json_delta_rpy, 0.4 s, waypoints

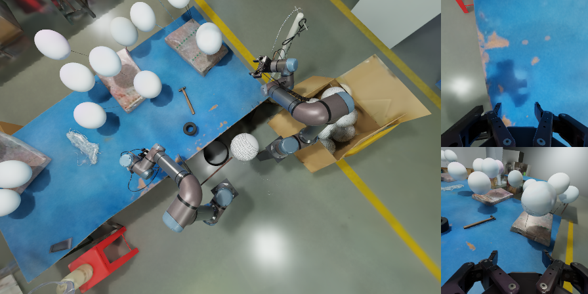R 597 -431 333, 71 36 -60, 54 -83 14, 87. L 531 590 201, 0 0 -100, 99 -17 0, 66. Camera 134 157 1486, 12 -5 -99, -61 -79 -4

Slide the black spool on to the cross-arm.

{"right": {"position": {"x": 69.5, "y": 155.5, "z": -62.8}, "rotation": {"roll": -7.4, "pitch": 10.0, "yaw": 17.3}}, "left": {"rotation": {"roll": 0.0, "pitch": 0.0, "yaw": 0.1}, "grip": 0.75}}
